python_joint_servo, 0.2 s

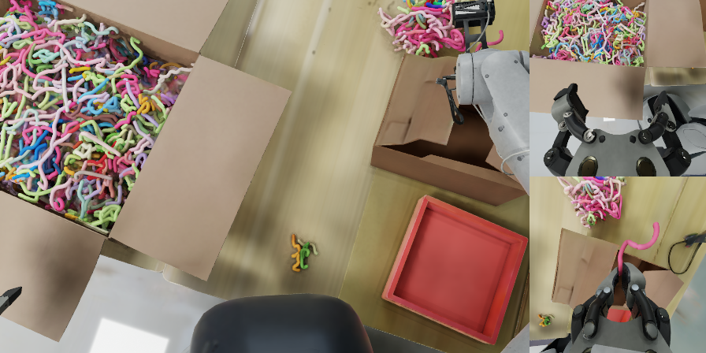R joints 16 -44 -14 -68 -8 25 64, 611 -407 256, 43 -26 -86, -4 -96 27, 5. L joints 122 -65 -164 -129 -3 -40 -82, 247 455 331, 75 -29 -60, -35 -94 2, 121. Camera 186 4 1259, 22 -1 -98, -2 -100 0
right.servo_j([0.275, -0.767, -0.238, -1.189, -0.142, 0.441, 1.118])
right.gripper.move(0.005)
left.servo_j([2.125, -1.134, -2.869, -2.244, -0.050, -0.690, -1.426])
left.gripper.move(0.121)

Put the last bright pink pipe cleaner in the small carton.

right.servo_j([0.180, -0.751, -0.085, -1.025, -0.024, 0.579, 1.253])
right.gripper.move(0.000)
